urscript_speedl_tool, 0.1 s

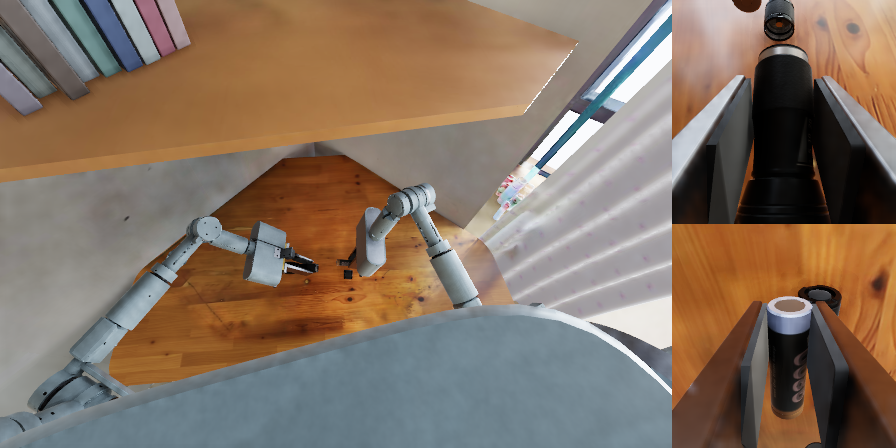R 75 791 338, -22 98 0, -2 -1 -100, 17. L -63 785 318, 77 64 -2, -2 0 -100, 26. Base. Head -15 60. Camera 856, 2 86 51, 100 -3 0

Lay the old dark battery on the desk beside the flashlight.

speedl(in_tool([0.179, -0.166, -0.011, 0.00, 0.16, 0.03]), a=5) # right
rq_move(255) # right
speedl(in_tool([0.000, 0.000, 0.000, 0.00, 0.00, 0.00]), a=5) # left
rq_move(255) # left
set_base([0.000, 0.000, 0.00])
set_head([0.00, 0.00])
